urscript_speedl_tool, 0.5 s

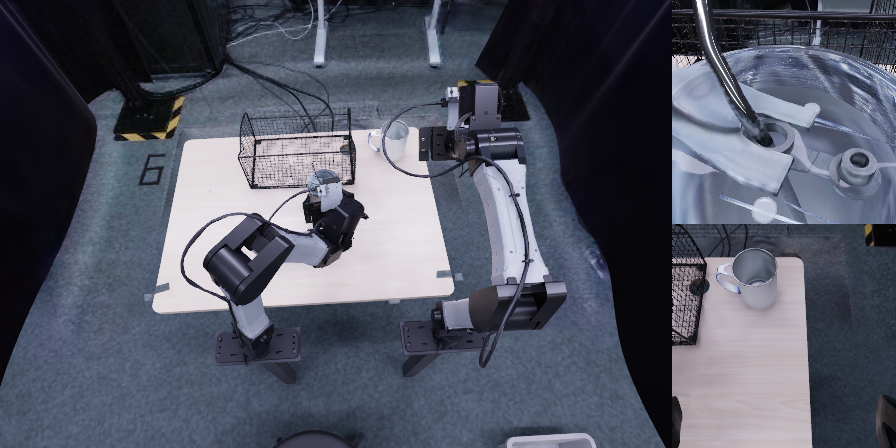R 224 622 555, -4 72 70, 100 0 6, 97. L -48 831 558, -21 31 93, 98 2 22, 87. Camera 949, -2 87 49, 100 2 0

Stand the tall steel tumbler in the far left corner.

speedl(in_tool([0.000, 0.000, 0.000, 0.00, 0.00, 0.00]), a=5) # right
rq_move(0) # right
speedl(in_tool([0.049, -0.004, -0.018, 0.03, -0.03, 0.05]), a=5) # left
rq_move(45) # left
